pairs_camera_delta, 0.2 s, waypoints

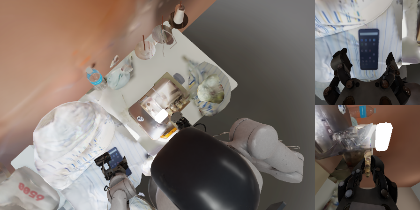R 78 52 1102, -73 -67 14, 4 -24 -97, 17. L -212 294 1132, -29 -22 93, 84 -53 13, 102. Camera 1269, 0 -20 -98

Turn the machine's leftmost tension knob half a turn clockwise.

R: rotation rx=+0.0 ry=-0.1 rz=-0.5 grip=-14 | L: position x=+0 y=+0 z=+0 rotation rx=-0.3 ry=-0.1 rz=+0.1 grip=+1
